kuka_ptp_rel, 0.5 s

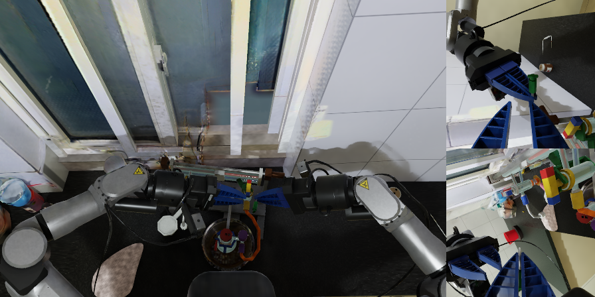R joints -52 -91 37 -107 28 -56 127, 364 -111 384, 12 88 -47, -36 -40 -84, 3. L joints -104 73 -94 -106 9 -36 84, 357 -57 416, -5 -96 -29, -20 29 -94, 20. Camera 45 -24 1316, 45 1 -89, -1 -100 -2

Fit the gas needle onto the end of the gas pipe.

R: GRIP(0.0)
L: PTP_REL {A1 -1.50, A2 -0.05, A3 -2.11, A4 0.21, A5 -1.06, A6 -1.81, A7 0.79}
L: GRIP(22.5)
